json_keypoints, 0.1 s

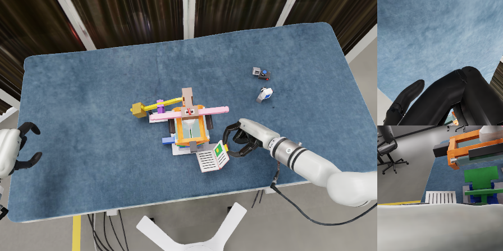R 312 -120 107, -20 92 -34, 96 11 -26, 22, tips -17 97 107, -35 118 134, -30 86 77, -42 86 60, -61 81 54. L 370 359 179, 32 -46 -83, 91 -9 40, 44, tips 12 90 118, 34 127 143, 31 83 84, 45 84 67, 61 81 58. Camera 147 10 760, 35 -5 -93, -14 -99 0
{"right": {"points": [336.1, -230.7, 147.8, 291.7, -122.8, 112.6, 332.3, -118.0, 101.6], "thumb": [-17.1, 97.3, 107.3], "index": [-34.9, 117.5, 133.6], "middle": [-30.1, 86.3, 77.4], "ring": [-42.1, 85.6, 60.0], "little": [-61.0, 80.6, 53.9]}, "left": {"points": [332.3, 414.7, 278.7, 399.7, 356.3, 192.2, 341.0, 361.9, 166.6], "thumb": [11.7, 89.8, 117.8], "index": [33.6, 126.5, 142.9], "middle": [30.8, 83.2, 83.7], "ring": [44.5, 83.9, 67.5], "little": [60.9, 80.8, 57.7]}}

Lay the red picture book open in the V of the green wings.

{"right": {"points": [308.2, -217.6, 126.9, 286.4, -101.7, 102.2, 305.9, -100.7, 98.1], "thumb": [-17.2, 97.3, 107.4], "index": [-34.8, 117.2, 133.5], "ring": [-42.1, 85.6, 59.9]}, "left": {"points": [332.5, 415.0, 278.8, 403.1, 356.1, 193.8, 338.1, 362.3, 165.4], "thumb": [11.5, 90.3, 117.0], "index": [33.6, 126.3, 142.9]}}
